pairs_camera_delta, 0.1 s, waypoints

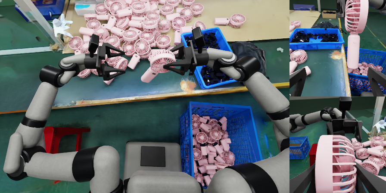R 75 -126 465, -99 7 10, -2 -91 41, 47. L -89 -135 521, 99 -2 16, 8 90 -42, 89. Camera 678, -2 -38 -93

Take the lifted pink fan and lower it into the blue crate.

R: position x=+43 y=+40 z=+11 rotation rx=+5.0 ry=+8.2 rz=-1.0 grip=-44 | L: position x=+5 y=-12 z=+2 rotation rx=+3.0 ry=+7.9 rz=-5.3 grip=+1
